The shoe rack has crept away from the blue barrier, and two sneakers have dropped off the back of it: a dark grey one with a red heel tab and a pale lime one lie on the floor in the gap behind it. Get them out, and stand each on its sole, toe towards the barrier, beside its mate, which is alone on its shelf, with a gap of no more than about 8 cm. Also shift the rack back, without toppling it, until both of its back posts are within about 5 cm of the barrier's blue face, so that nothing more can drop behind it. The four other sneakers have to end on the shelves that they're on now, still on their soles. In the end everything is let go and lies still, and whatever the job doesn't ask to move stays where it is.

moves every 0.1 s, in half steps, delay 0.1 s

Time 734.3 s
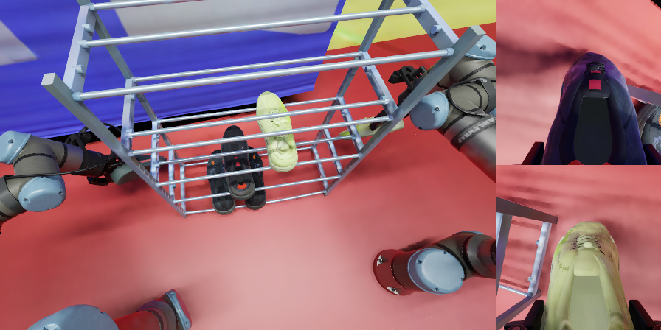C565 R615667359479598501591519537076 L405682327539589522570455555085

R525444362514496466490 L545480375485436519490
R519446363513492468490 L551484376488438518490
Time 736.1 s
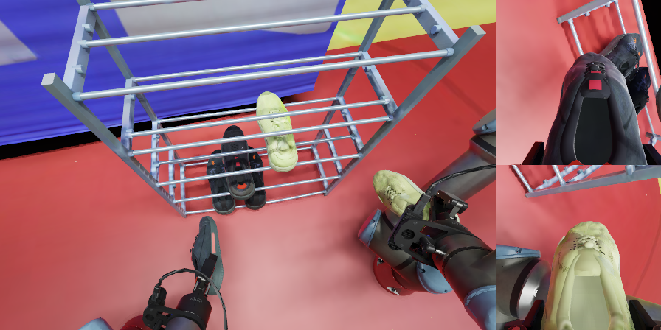C565 R599632279531572562526431567076 L479674254517569570528428564084

R432460427553470481490 L606476477538528484490
R431460433555470484490 L601476482537526484490
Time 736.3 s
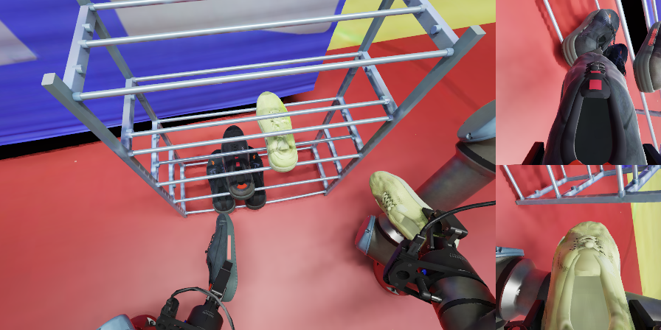C565 R593629272529560575515420558076 L489672251528558576530419551084

R425462452558472487490 L601476490537524484490
R420464463558474489490 L597474495537522482490
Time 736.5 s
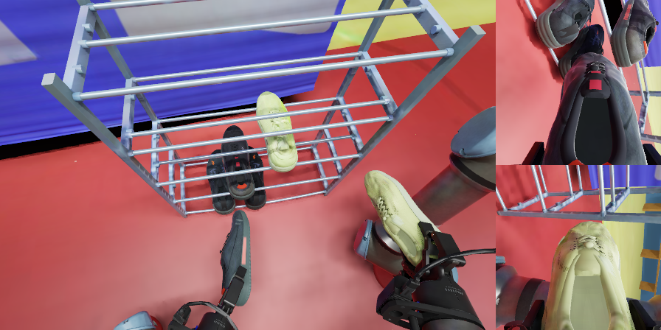C565 R587625266524544586506410544076 L498669250537547580529412539084

R421470494553482494490 L598474510539520482490
R425478514546488496490 L598474520539516482490
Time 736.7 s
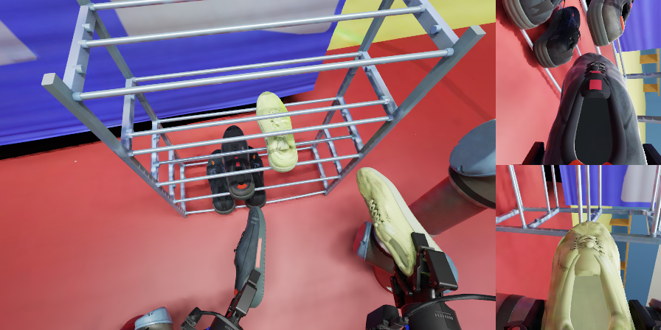C565 R580622263518527595500404528076 L507667249545535582526407526084

R447488527529494498490 L590482537536512486490
R466494523517498498490 L582490545531506489490
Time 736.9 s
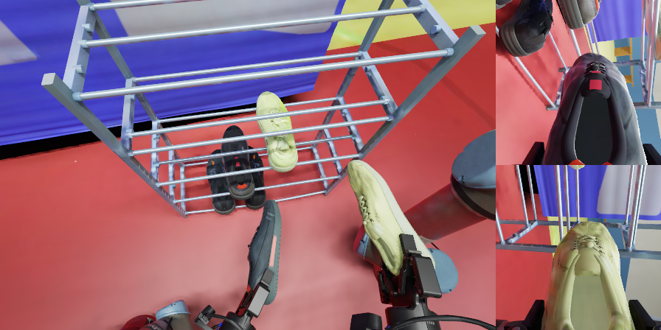C565 R573620265515515598499401515076 L516665252551522583521403513084

R487498513506500499490 L553496545522502493490
R494498507 L534500532515500497490
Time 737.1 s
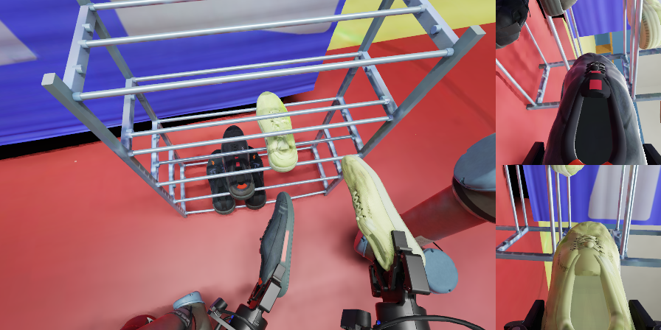C565 R571620267514511598499401511076 L523664256553512584518402503084

L511500515506500499490
L507500506
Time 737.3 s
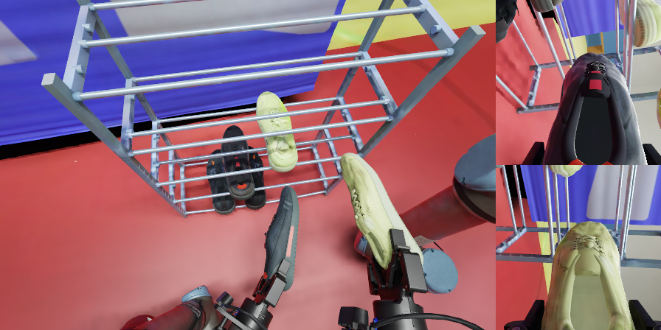C565 R570620267514510598499401511076 L525664258553509584517402500084

hold
hold
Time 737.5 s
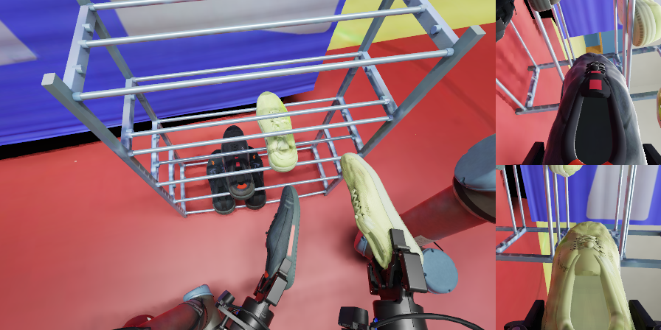C565 R570619267514510598499401510076 L526664259553508584517402499084

R496500507
R491500514
R481502541500504502490
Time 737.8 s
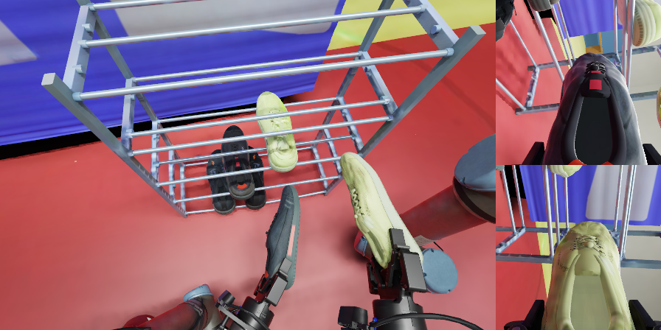C565 R570619268514510599499400510076 L526664259553508584517402499084

R472502559499508504490
R466506585499512506490 L502502511
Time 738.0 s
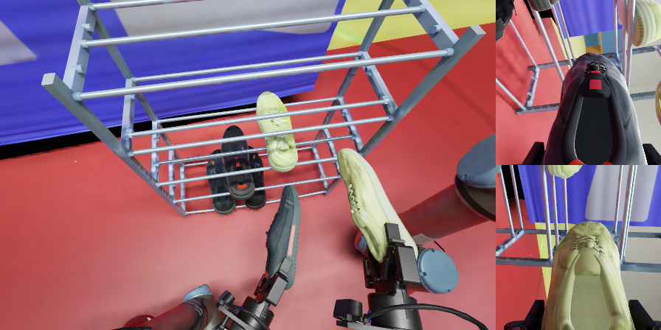C565 R568620272515510598499400510076 L526664259553508584517402499084

R466506595499512506490 L502502519500496500490
R470510606498512508490 L505506548501490504490
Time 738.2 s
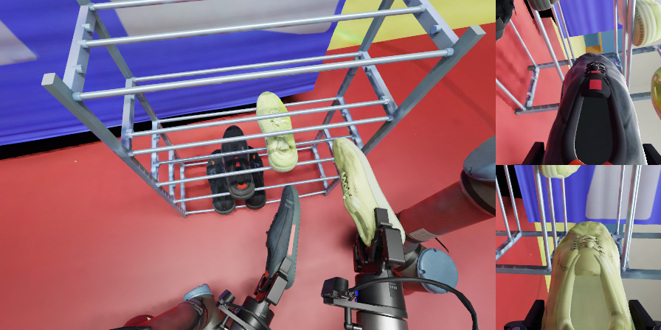C565 R565620280519510598501401510076 L526664260553508584517402499084

R472510606498510510490 L509508570501484506490
R474510607497510514490 L513510597500482508490
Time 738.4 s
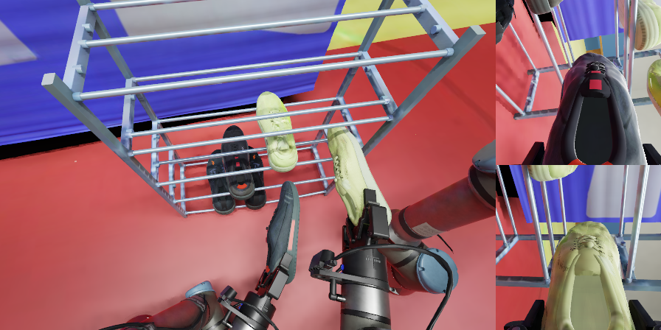C565 R562621290522511597504401511076 L527664264550508586518402499084

R476510605498510518490 L513510607500482508490
R480512596496508534490 L511510615500482510490
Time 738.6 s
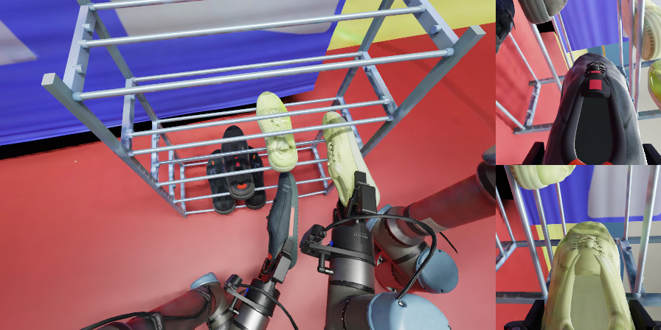C565 R560622299524513596509401511076 L528665273545509589521402500084

R484514589497506549490 L511512615500482510490
R488514573495504567490 L509510613500484516490
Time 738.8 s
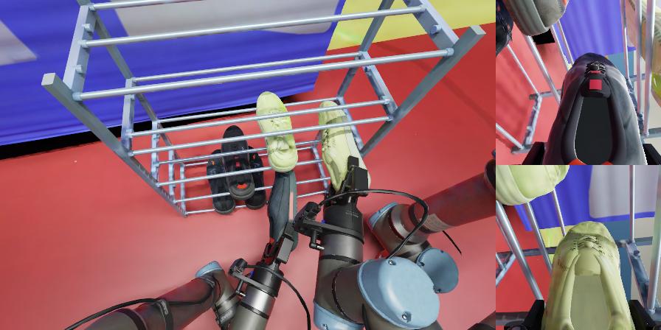C565 R558623308525517595520403512076 L529666283539511591524403501084

R492514564494504572490 L506510610501486523490
R493518550492502580490 L500510600501488539490
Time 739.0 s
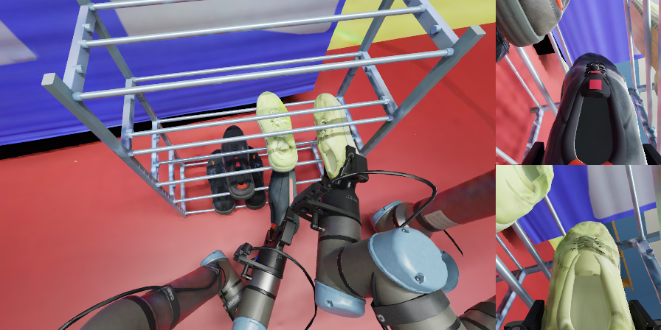C565 R557624314523521595534407512076 L530667291535512593526404502084

R494520544492502580490 L498510590500490553490
R496522536492500580490 L495512575499492569490
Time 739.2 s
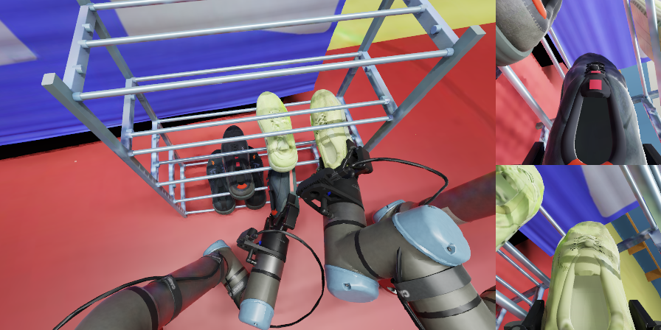C565 R556626319516531594562423515076 L530668303529516594540409503084

R496522534493500578490 L494510564497494575490
R497524532493498574490 L493510550494494581490
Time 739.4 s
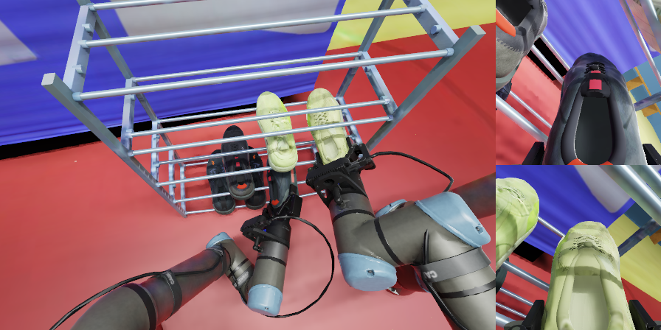C565 R556628322510535593576437516076 L530669308524521595555416505084

R495524532494498572490 L490510543494496581490
R497522530494498564490 L492512537494496581490
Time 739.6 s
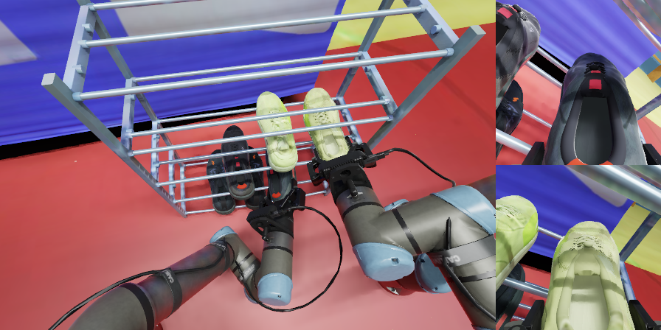C565 R555631325498539592591462518076 L529670314514529595578438508084

R498518528493500556490 L492516537494498579490
R500512527495500540490 L494520534492496570490
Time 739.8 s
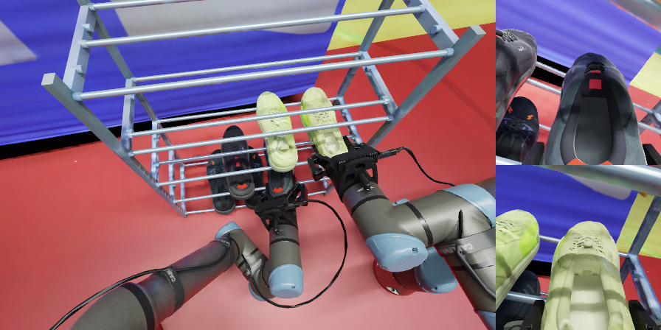C565 R555633328490539591597482519076 L528671318505533594591460509084

R499510524496500528490 L495520532492498562490
R500504518499500514490 L496516528494498544490
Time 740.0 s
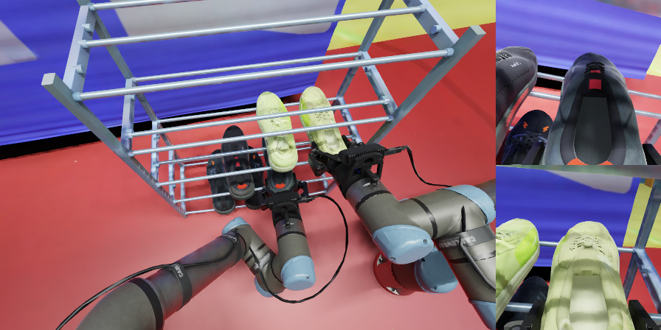C565 R555634330485539591598494519076 L528673321496536593598481511084

R499502512498500508490 L496514526497500532490
R501500506500500502514 L496510518498500516490
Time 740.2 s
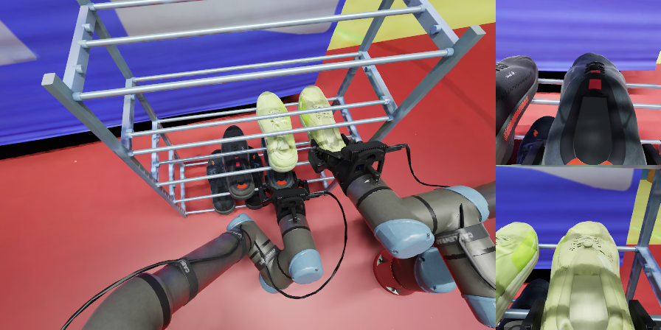C565 R555635332483539590598498519076 L528674323492536593599493511084

R502500502500500500511 L497506512498500508490
R500500500500500500511 L499502506500500502514
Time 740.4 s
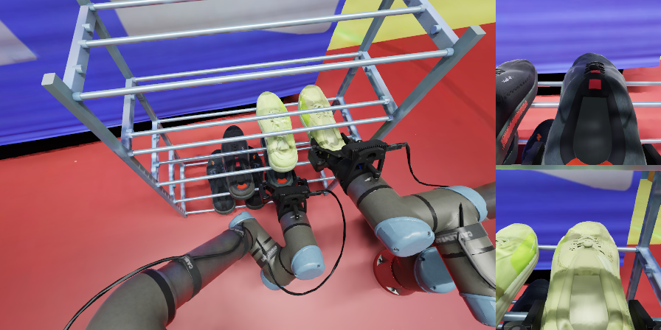C565 R555635332483539590598499519077 L527676325490536593599499511084

R500500500500500500508 L500502502
hold
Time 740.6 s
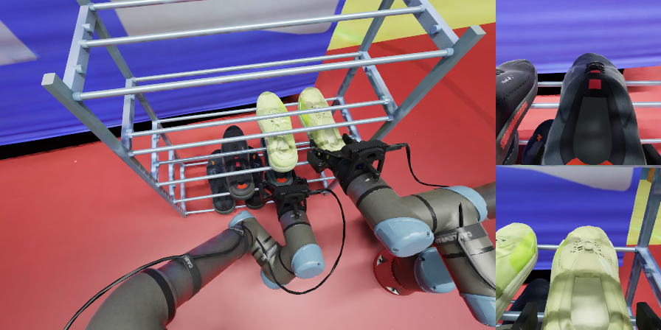C565 R555635332483539590598499519087 L527676326489537592599500512084

hold
hold
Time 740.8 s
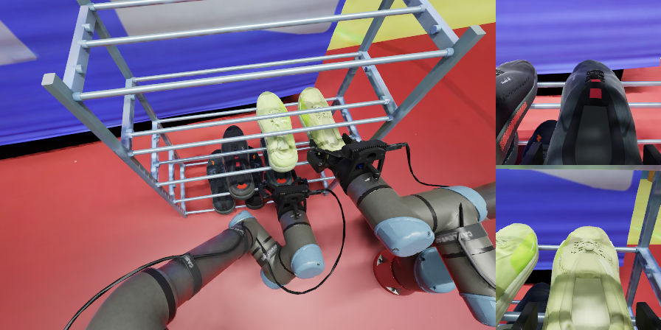C565 R555635332483539590598499519087 L527676326490536593599500511087

hold
R501500494 L499500494
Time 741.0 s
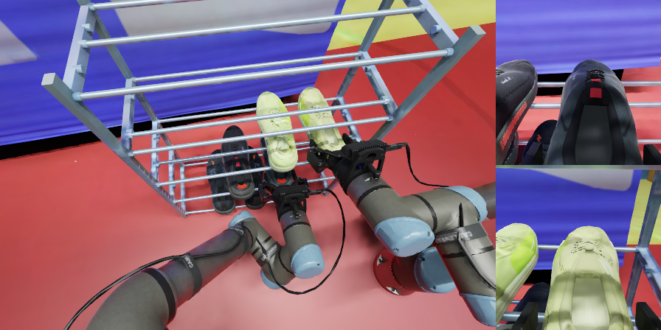C565 R555635332483539590598499519087 L527676326490536593599500511087

R500498490 L501496488
R503492470 L505488462
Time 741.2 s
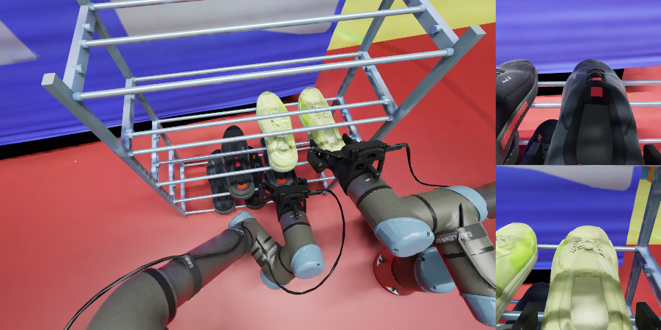C565 R555635332483539590598499519087 L527676325489537592599500511087

R504488456 L509478441
R507480434 L506468411498500500500
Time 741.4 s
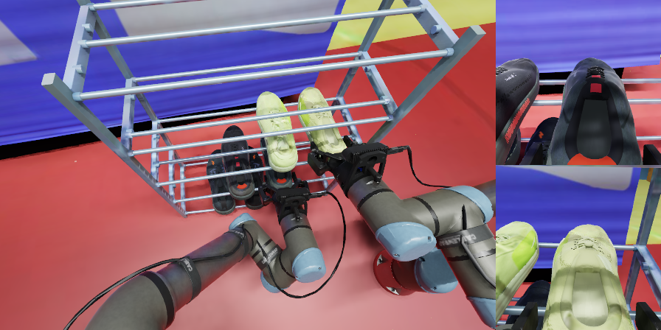C565 R555634329483539590598499519087 L528675322489537592599500511087

R511478425498500502500 L498460399
R521470415491502504500 L462452403491498496500
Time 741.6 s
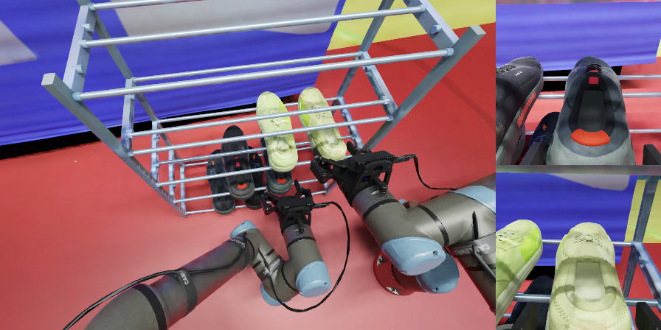C565 R556633323483539590598499519087 L528673314489537592599501512087

R530468412486504507500 L433452417485498493500
R548466425469514511500 L389456446477498491500
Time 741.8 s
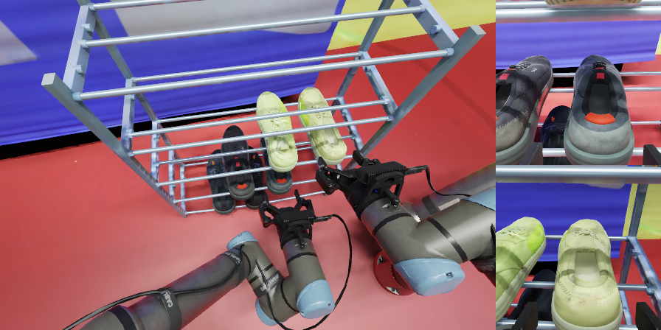C565 R558630316483542589598500518087 L525669305489540591599500512087

R561470438456520513500 L369462464474498490500
R574474461439528515500 L350468484472496488500
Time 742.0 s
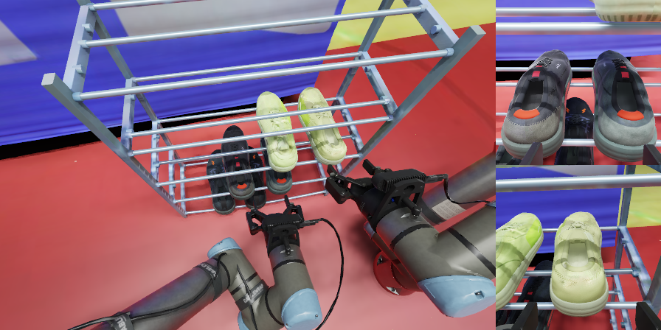C565 R561628310484546587599504516087 L518666300490545589599499512087

R574480474435528514500 L349472488472494488500
R576482489433528514500 L346476492473494486500
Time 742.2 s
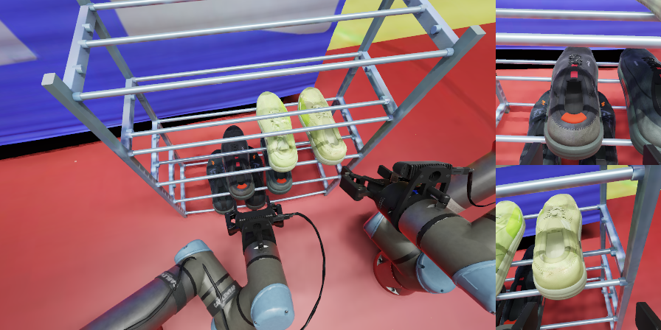C565 R568625305489561579599510506087 L504663299490554584599496514087

R576484491435524514500 L346476490473494486500
R574484498439520515500 L349476486474494486500
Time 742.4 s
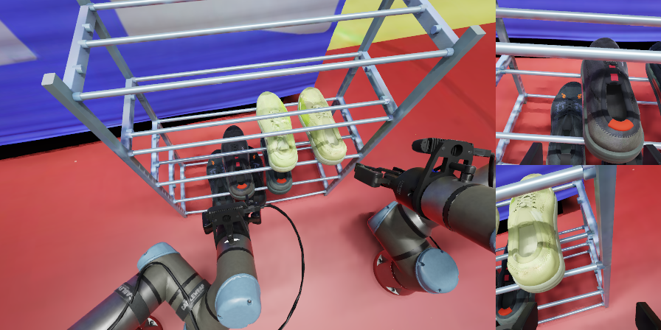C565 R576623304493579561598515491087 L486660298491563577598493517087

R571482502443516516500 L350478482474494486500
R566482509450512520500 L355478477477494484500
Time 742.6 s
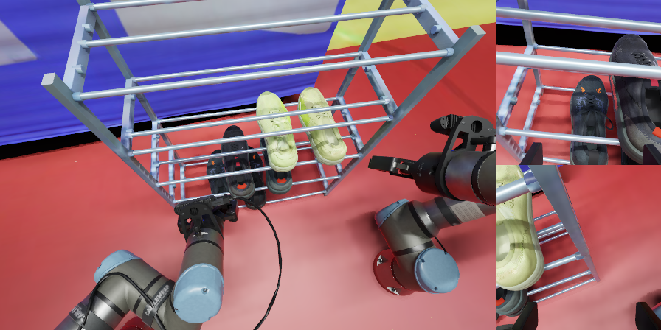C565 R582623304493587548597517484087 L476659297492568573598491519087

R563482510458508523500 L358478474477492484500
R556482517469504530500 L370476468479492485500
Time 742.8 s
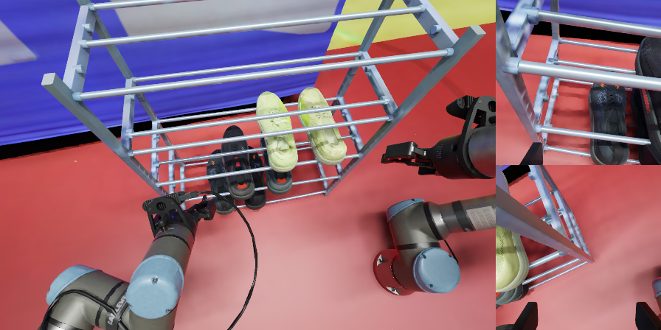C565 R589621304488595530595520475087 L459656294495575566597487523087

R551484520476502534500 L375476465481492485500
R543484528487502540500 L387470466484494482500
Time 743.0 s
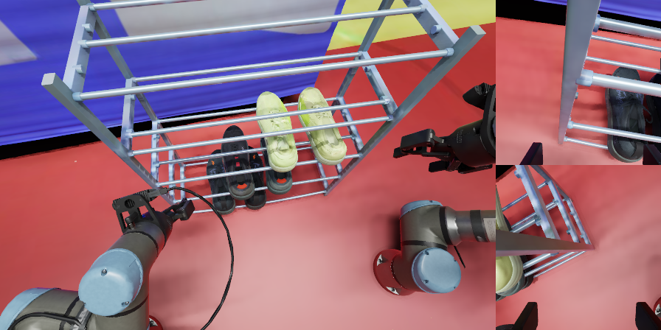C565 R593619305482596523593524472087 L450655292496579561596485526087

R536484531492504543500 L392468469484496482500
R524482540503508550500 L405458483483502474500
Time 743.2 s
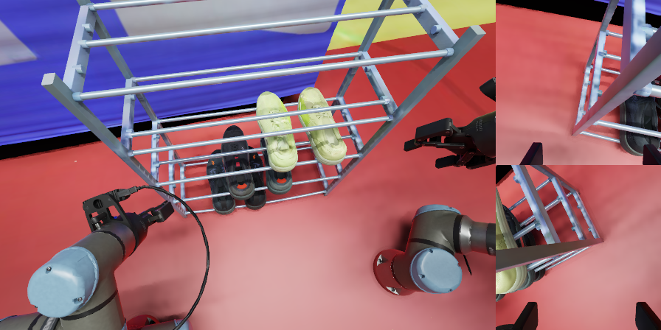C565 R598617308467593517588536470087 L437652288500584555594481529087

R514478546506510555500 L411452494484506470500
R501476558515510559500 L422434517488512460500
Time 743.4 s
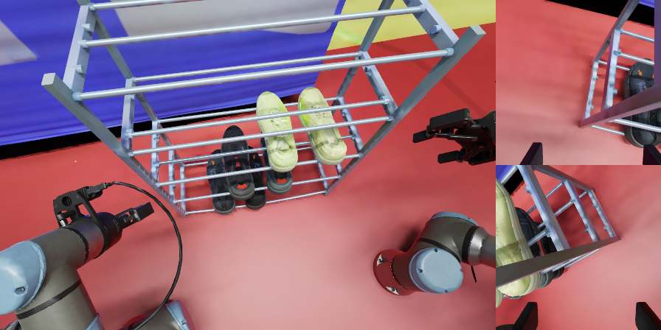C565 R600616312453586519580550468087 L428649287508586550592475530087

R496472565519508560500 L431424532492518455500
R486472571526506557500 L447414552496524446500
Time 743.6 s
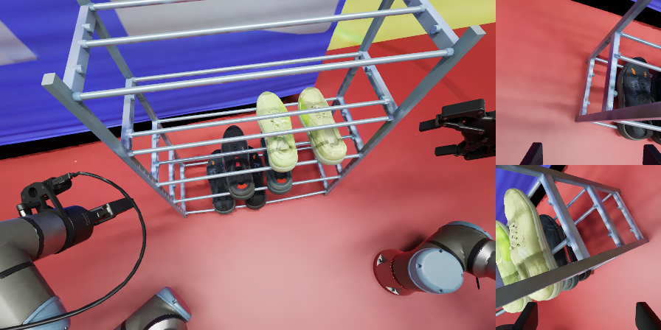C565 R601614316442578523571562467087 L422645287516587547590468529087

R484470572526504555500 L460412561497528442500
R478470571527500551500 L474412570499530440500
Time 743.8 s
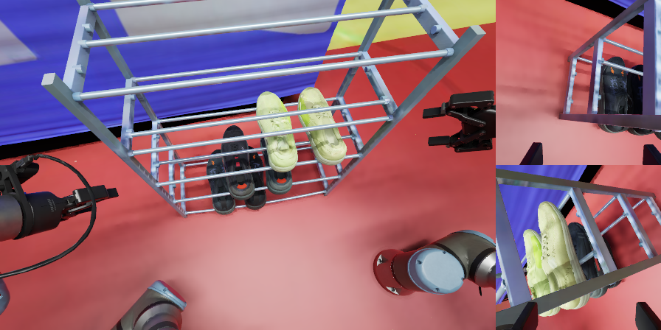C565 R599610324427560531554580473087 L416635293539582542584449521087

R476468568526498547500 L483414574501530441500
R469470563526494541500 L500416580502528439500
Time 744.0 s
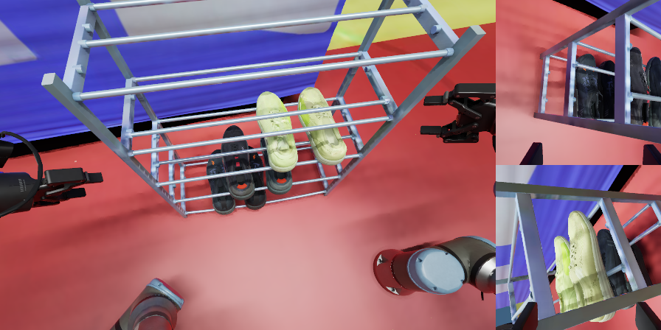C565 R597607330418544536540590481087 L414627299558573537574434514087

R466472560527494537500 L510416584500526438500
R457478552524494530500 L532420587499524440500
